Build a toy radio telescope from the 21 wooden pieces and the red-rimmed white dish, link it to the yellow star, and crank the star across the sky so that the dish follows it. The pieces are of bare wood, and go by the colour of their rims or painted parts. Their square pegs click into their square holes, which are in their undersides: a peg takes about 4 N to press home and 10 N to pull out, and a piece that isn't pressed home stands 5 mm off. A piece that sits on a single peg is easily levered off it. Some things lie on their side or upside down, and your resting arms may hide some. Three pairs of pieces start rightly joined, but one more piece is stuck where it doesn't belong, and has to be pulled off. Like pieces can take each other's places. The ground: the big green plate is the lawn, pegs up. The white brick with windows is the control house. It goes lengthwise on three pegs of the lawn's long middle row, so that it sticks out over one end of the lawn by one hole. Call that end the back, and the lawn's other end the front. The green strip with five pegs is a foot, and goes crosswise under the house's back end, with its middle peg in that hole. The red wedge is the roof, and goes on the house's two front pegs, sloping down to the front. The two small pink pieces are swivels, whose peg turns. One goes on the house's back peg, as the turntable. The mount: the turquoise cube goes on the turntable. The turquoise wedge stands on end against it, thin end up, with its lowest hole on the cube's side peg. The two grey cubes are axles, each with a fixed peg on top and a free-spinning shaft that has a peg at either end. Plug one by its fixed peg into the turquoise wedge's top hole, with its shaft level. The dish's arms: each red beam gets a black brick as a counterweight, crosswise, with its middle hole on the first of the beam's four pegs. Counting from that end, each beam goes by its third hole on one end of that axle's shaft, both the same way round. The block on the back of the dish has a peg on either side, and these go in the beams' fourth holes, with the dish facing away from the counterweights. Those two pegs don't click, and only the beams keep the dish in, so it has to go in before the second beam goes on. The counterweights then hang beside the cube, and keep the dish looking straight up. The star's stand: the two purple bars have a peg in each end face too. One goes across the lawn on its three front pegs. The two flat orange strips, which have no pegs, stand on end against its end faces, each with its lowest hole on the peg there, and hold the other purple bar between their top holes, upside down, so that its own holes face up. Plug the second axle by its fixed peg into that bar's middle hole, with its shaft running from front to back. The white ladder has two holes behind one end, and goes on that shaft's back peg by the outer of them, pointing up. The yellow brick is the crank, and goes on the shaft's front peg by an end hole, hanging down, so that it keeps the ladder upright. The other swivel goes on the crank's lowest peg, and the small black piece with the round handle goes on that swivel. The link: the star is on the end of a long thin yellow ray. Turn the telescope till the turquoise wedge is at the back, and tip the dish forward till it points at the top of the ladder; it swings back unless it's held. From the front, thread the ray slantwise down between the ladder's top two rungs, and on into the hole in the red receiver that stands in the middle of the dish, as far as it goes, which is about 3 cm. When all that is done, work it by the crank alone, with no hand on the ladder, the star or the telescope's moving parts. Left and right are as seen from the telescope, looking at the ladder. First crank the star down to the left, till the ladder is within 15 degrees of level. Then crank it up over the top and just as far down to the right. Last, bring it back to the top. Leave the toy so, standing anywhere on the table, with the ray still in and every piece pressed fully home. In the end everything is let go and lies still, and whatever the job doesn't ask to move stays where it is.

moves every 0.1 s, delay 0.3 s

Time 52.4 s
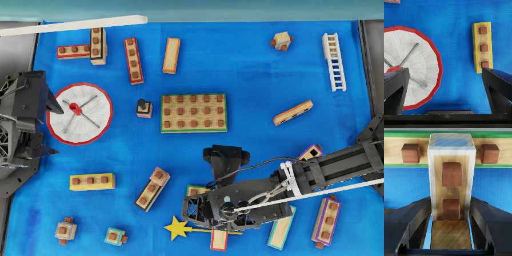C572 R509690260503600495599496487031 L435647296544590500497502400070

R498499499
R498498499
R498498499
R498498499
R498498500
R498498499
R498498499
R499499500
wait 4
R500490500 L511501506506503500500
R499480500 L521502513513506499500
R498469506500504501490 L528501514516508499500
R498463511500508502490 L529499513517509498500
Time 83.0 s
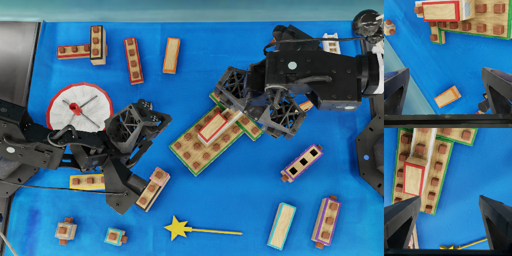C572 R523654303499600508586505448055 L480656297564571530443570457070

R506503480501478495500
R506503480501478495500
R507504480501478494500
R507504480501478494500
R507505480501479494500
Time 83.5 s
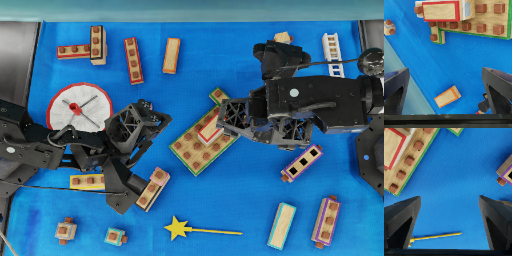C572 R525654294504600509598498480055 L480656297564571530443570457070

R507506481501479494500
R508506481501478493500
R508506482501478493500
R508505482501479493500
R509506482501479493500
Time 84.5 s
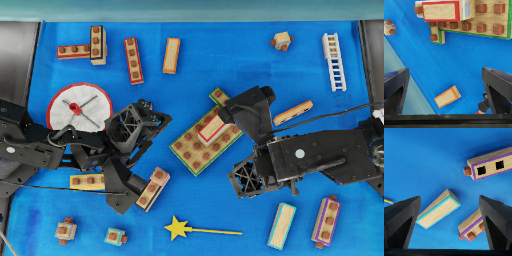C572 R531656279513598515587482546055 L480656297564571530443570457070

R510504484500479493500
R510504483500478493500
R511504484501479493500
R511504484501479493500
R511504485501479492500
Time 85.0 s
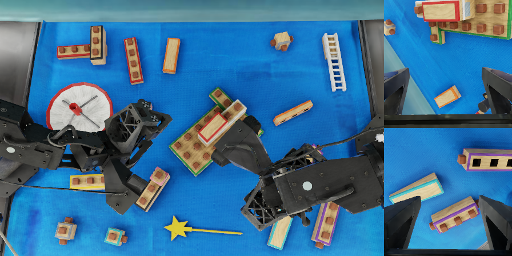C572 R535657272516597519565475572055 L480656297564571530443570457070

R511504485500479492500
R511503485500479493500
R511503485500479493500
R512503485501479493500 L513501501495495498500
R512503486501479492500 L525501501490489496500
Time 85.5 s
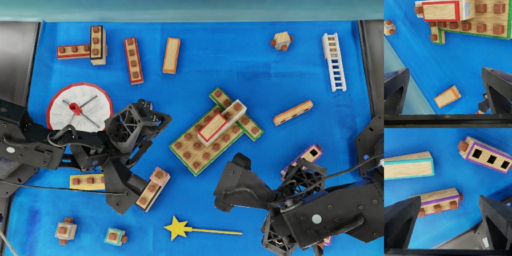C572 R540657265520595524535470589055 L480656297564571530443570457070

R512503487501479492500 L535501502487486495500
R512503487500479492500 L537501505486484494500
R512503487500479492500 L538502506486484493469
R513502487501479492500 L539502506486484493469
R514502487501479492500 L539503507486484493481
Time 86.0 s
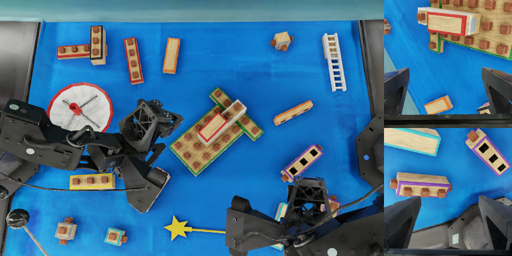C572 R545658259521593531497469595055 L491657297563572530455565438064

R513502488501479492500 L538504508486484493500
R514502488501480492500 L538505510486484493500
R514503489501480491500 L537506511487484493500
R514503489501479491500 L537508512487484493500
R514502489501479491500 L537508512486484492500
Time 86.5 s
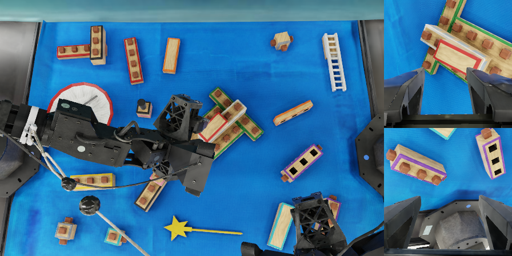C572 R549657254521591537467471590055 L505660299562573530476554419039

R515502490501480491500 L536508513486484492500
R515502490502480491500 L535508514487484492500
R515503491502480490500 L534510515487484492500
R514503490502480490500 L534510516487484491500
R513505490502480490500 L533511518487485491500
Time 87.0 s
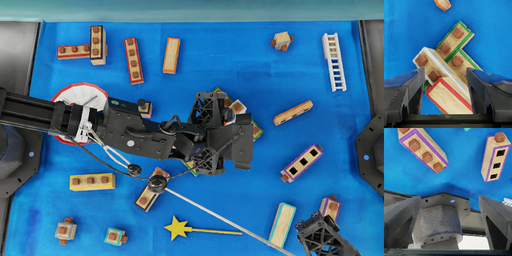C572 R555657249520588544434479572055 L521668304561573530505535406039

R512507488503480489500 L532512519487485492500
R509514485505481488500 L531512520487484491500
R505519482506483487500 L531512521487484491500
R500527481506487489500 L527510519490487492500
R497529483506492491500 L523507516492490493500
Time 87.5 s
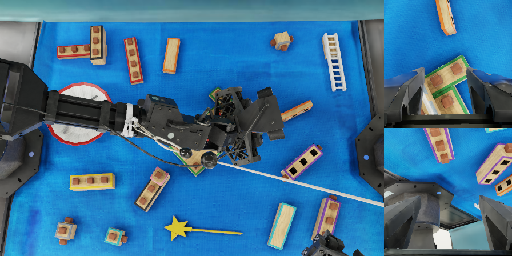C572 R560660245520583552414489550055 L533676309561573531528516405039

R496527485505495493500 L518503513494493494500
R496520489504496495500 L514498510496496495500
R498516492503498497500 L512495508498498496500
R499514494503499498500 L511494507500499497500
R499513495 L509493507
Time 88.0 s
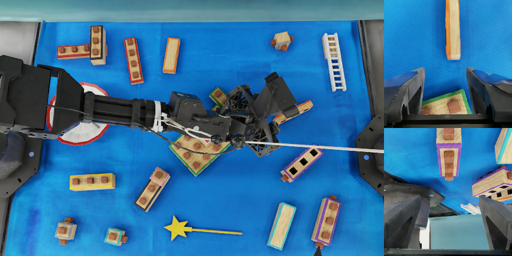C572 R559671240524575561408499539055 L541684315561573530542502409039

R500511496502499499500 L508492506
R500509496 L507491507
R500508496 L507490507
R500508496501499499500 L507491507
R500508496 L507491506
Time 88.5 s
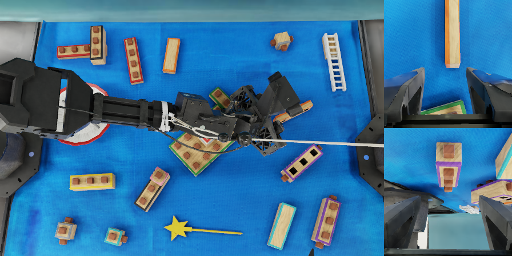C572 R558677239526572564407500538055 L543686315561573530543502410039

R500506496 L506490507
R500503496 L505489506
R500501496 L504488506
R501500497 L504487505
R501500497 L504487505
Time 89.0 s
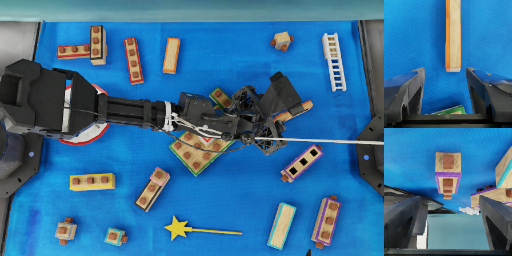C572 R558680239527571565407500538055 L544688316561573531544501410039

R501500498 L504487505
R501500498 L504489504
L503490502
L502491501
L501493500
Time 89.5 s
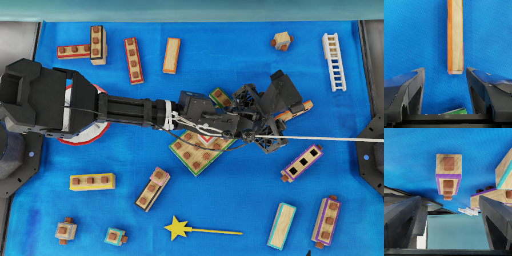C572 R558680238526571565407500537055 L545687317561573531544502410039

L501493500
L501494500
L501495500
L501496500
L500497500
hold
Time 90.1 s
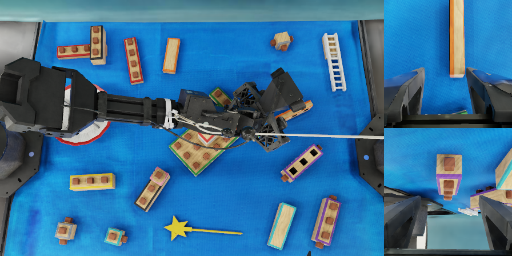C572 R558680238526571565407500537055 L545686317562572531543501410039

hold
hold
hold
R501502502
R501504504
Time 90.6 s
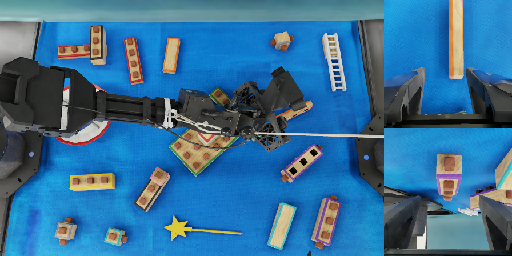C572 R558680238526571565407500537055 L545685317562572531543501410039

R502506506
R503507508
R504507509
R503506509
R502503507
R501501505
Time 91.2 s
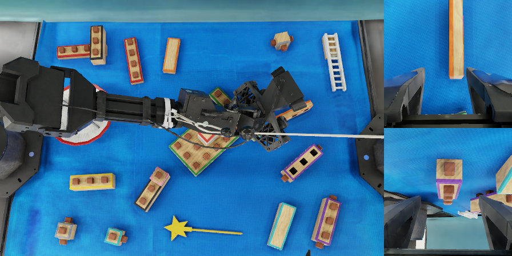C572 R559682239526571565407501537055 L545685317562572531543501410039

R501500505
R501499504
R501499504
R501499504
R500499503
R500498502
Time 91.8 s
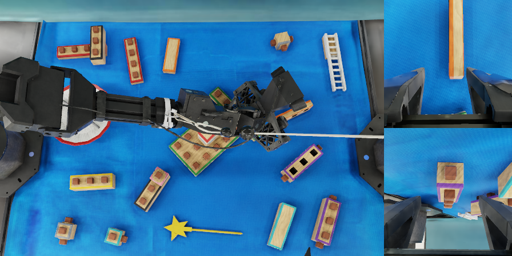C572 R559683240526571565407501536055 L545685317562572531543501410039

R499498501
hold
hold
hold
hold
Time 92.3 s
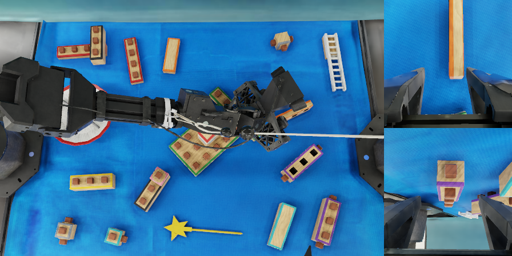C572 R559683241526571565407501537055 L545685317562572531543501410039

hold
R501504504
R502507508
R504510511501501500500
R504511513
R504511512
R504510511
R503507507
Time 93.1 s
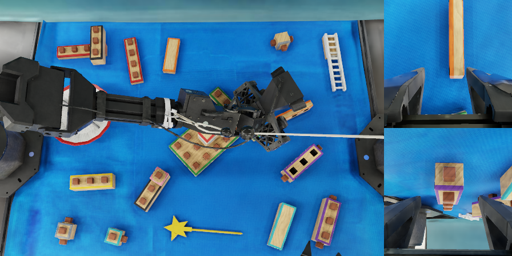C572 R560686244527571565407500538055 L545685317562572531543501410039

R503506506
R503507506
R503506506
R502505506
R502506506
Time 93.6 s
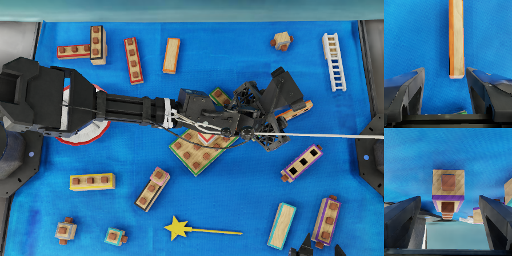C572 R561689247527571565407500538055 L545685317562572531543501410039

R502506506
R502505505
R502504504
R502503503
R502502502
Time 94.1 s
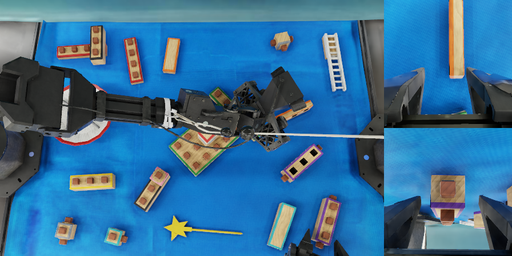C572 R562691249527571565407500538055 L545685317562572531543501410039

R501501502
R501501501501500499460
R501501501500500499460
R501501501500500499460
R501501501501500500470
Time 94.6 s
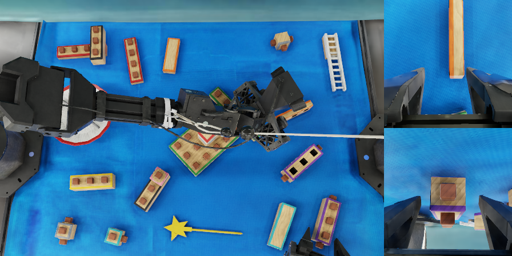C572 R562691250527571565407500538042 L545685317562572531543501410039

R501501501501500500470
R501501501500500499470
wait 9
L505502500
L510503499
L514507499499500499500
L516516499500501500500
L514520500
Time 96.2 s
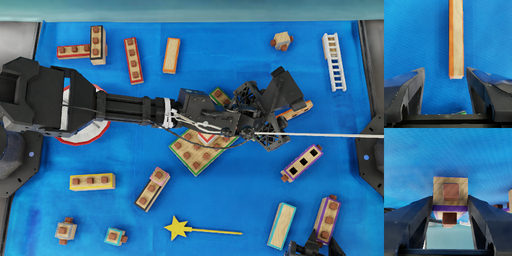C572 R562691250527571565407500538031 L547683317563571531544500410039

L512519501
L508517501
L506516502
L506517503
L505516502
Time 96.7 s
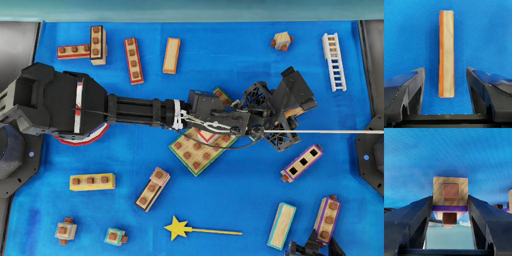C572 R562691250527571565407500538031 L552685317564570531543500410039

L504516503
L504515503
L504516503
L504515502
L503514503
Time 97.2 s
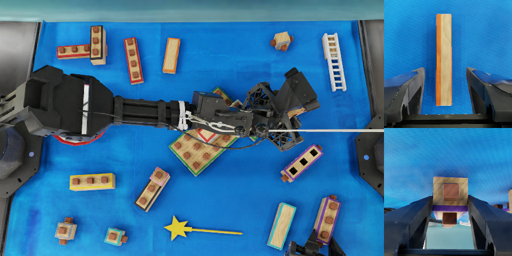C572 R562691250527571565407500538031 L553687318564570530543500410039

L502514502
L501513502
L501512501
L501511501500501501460
L501512501500501501461
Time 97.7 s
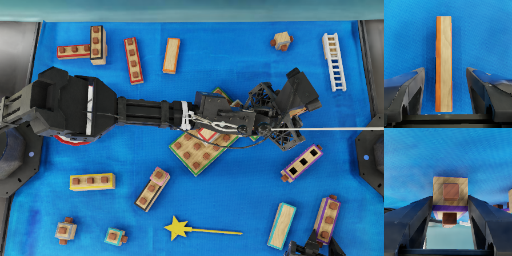C572 R562691250527571565407500538031 L554688318564570531543500410039

L501512501500500501475
L500511501500500501486
L499511501500500501486
L497511500500500502486
L497510501
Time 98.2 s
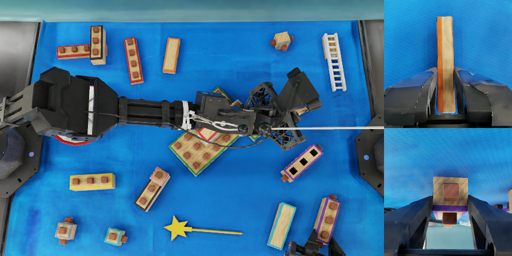C572 R562691250527571565407500538031 L555688318565570530542500409015

L497510501
L497510501
L497510501
L497510501
L497511501
L497511501
L497511501
R500497500 L497506501
R500492500 L497503501
R500482500 L497499500
R499473499 L497495500
R494466496496495499490 L496485500499499501490
